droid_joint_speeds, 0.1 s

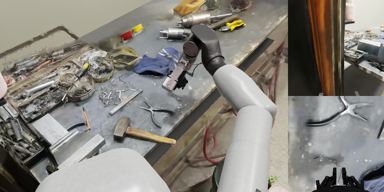R joints 83 52 -79 -46 -4 -37 78, 553 -440 56, 20 14 -97, 83 51 24, 12. L joints 64 23 -67 -120 -51 12 -56, 250 436 131, 89 -35 -28, -37 -93 1, 71. Camera -43 -10 795, 61 -29 -74, -44 -90 -1

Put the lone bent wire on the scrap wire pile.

[0.08, -0.10, -0.19, -0.01, -0.30, -0.36, -0.14, 0.84, 0.00, 0.00, 0.00, 0.00, 0.00, 0.00, 0.00, 0.00]
